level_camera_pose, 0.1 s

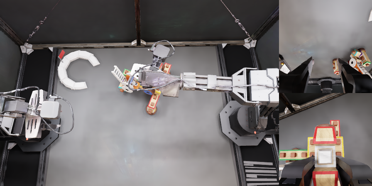R 52 742 313, 18 87 45, 92 1 -39, 31. L -290 691 135, 41 91 1, -1 -1 100, 45. Camera 925, -1 95 31, 100 1 0
R513685328518587545592501461031 L427673284541591501499499600045

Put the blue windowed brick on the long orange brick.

R515682331517587547592504461000 L427673284542591501499499600045
